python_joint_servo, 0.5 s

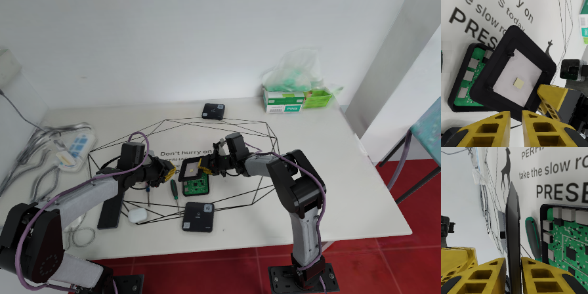R joints 25 116 67 12 -48 58, 390 8 99, 16 90 -40, -3 -40 -92, 12. L joints -19 87 53 -11 25 -68, 356 113 135, 47 -61 -64, 40 -51 76, 9. Camera -124 -65 846, 63 -1 -77, -5 -100 -3
right.servo_j([0.436, 2.027, 1.169, 0.208, -0.843, 1.012])
right.gripper.move(0.012)
left.servo_j([-0.332, 1.526, 0.920, -0.185, 0.432, -1.179])
left.gripper.move(0.009)

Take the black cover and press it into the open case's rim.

right.servo_j([0.420, 2.100, 1.337, -0.200, -0.944, 0.727])
right.gripper.move(0.000)
left.servo_j([-0.311, 1.621, 1.059, -0.411, 0.419, -1.049])
left.gripper.move(0.000)
